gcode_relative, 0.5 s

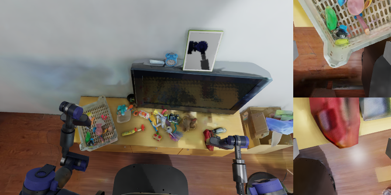R 376 -464 92, 13 -3 -99, -24 -97 -1, 90. L 412 473 303, -2 1 -100, -3 -100 -1, 90. Camera 56 34 1436, 47 2 -88, 4 -100 0

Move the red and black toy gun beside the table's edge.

T1 G91 G1 X10.0 Y-0.2 Z-56.1 A-0.1 B-0.2 C0.0 S89.6
